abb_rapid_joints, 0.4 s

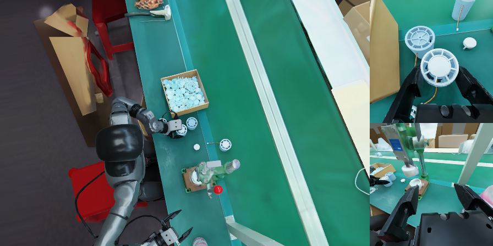R joints 80 -73 -23 -21 76 -46 33, 169 -270 181, 88 41 -25, 41 -91 -6, 72. L joints 0 47 -21 -45 -69 43 56, 235 126 35, 74 -8 -67, -12 -99 -1, 54. Camera 188 -177 1196, 6 28 -96, 98 -20 0
T_ROB_R: MoveAbsJ [80.1,-73.3,-22.9,-21.2,76.4,-46.2,32.7], vmax, fine, tool0;
T_ROB_R: g_MoveTo 71.9;
T_ROB_L: MoveAbsJ [0.0,47.4,-21.3,-44.6,-68.6,42.6,55.7], vmax, fine, tool0;
T_ROB_L: g_MoveTo 53.7;

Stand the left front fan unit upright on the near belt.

T_ROB_R: g_MoveTo 72.5;
T_ROB_L: MoveAbsJ [-19.8,42.8,-21.8,-44.4,-93.8,51.7,77.4], vmax, fine, tool0;
T_ROB_L: g_MoveTo 40.3;
